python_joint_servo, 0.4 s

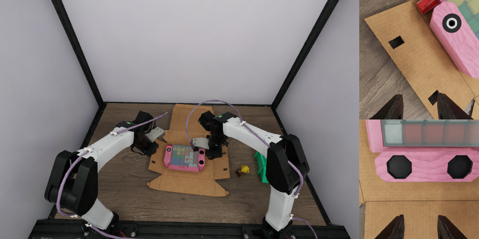R joints 33 109 88 -65 -1 -53, 309 -100 88, 3 4 -100, 100 -8 3, 27. L joints -20 90 65 -45 7 19, 324 175 100, 28 -21 -94, -62 -78 -1, 28. Camera -130 48 804, 68 0 -73, 2 -100 1
right.servo_j([0.576, 1.908, 1.538, -1.141, -0.018, -0.927])
right.gripper.move(0.027)
left.servo_j([-0.342, 1.576, 1.137, -0.783, 0.116, 0.326])
left.gripper.move(0.028)

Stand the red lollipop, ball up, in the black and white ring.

right.servo_j([0.508, 1.813, 1.463, -1.121, 0.003, -0.694])
right.gripper.move(0.028)
left.servo_j([-0.560, 1.467, 0.867, -0.258, 0.038, 0.047])
